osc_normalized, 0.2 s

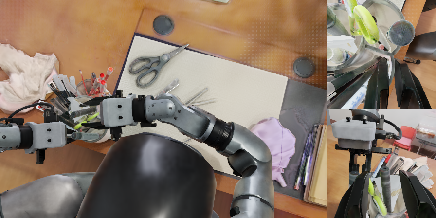R 124 192 168, -37 91 -17, 91 40 15, 32. L 68 231 81, 26 -56 -79, -92 -38 -4, 7. Camera 103 15 705, 16 5 -99, 33 -94 0

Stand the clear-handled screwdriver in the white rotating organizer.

[-0.065, -0.127, 0.046, -0.119, -0.046, 0.172, 0.21, 0.000, 0.000, 0.000, 0.000, 0.000, 0.000, 0.86]
